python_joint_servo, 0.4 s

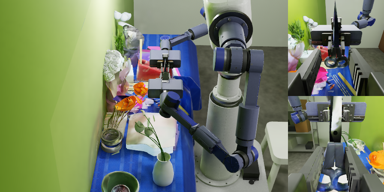R joints -88 65 58 -107 108 56 -94, 249 -22 273, -4 100 -1, 100 4 -1, 20. L joints 77 70 -51 -113 -90 47 70, 247 59 306, 4 -100 -8, -100 -4 0, 28. Camera 221 1793 1552, 5 -78 -62, -100 -7 0
right.servo_j([-1.533, 1.138, 1.015, -1.874, 1.878, 0.984, -1.647])
right.gripper.move(0.020)
left.servo_j([1.341, 1.224, -0.896, -1.974, -1.569, 0.814, 1.225])
left.gripper.move(0.028)

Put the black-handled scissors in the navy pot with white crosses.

right.servo_j([-1.539, 1.155, 1.024, -1.868, 1.876, 1.002, -1.656])
right.gripper.move(0.007)
left.servo_j([1.345, 1.244, -0.907, -1.971, -1.551, 0.826, 1.220])
